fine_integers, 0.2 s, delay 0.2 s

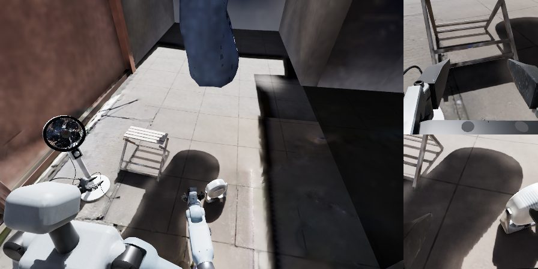R 530 -342 377, 80 20 -57, 26 -97 2, 101. L 542 329 366, 89 -29 -35, -34 -94 -7, 62. Camera -224 -513 1587, 73 11 -67, 14 -99 0
53012,-34182,37695,-26642,-3614,-14043,10140,54186,32855,36633,24255,-4787,17006,6158

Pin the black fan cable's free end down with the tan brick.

46496,-37172,32448,-27928,-2211,-12657,10140,55148,32394,30535,25905,-9307,13313,3372
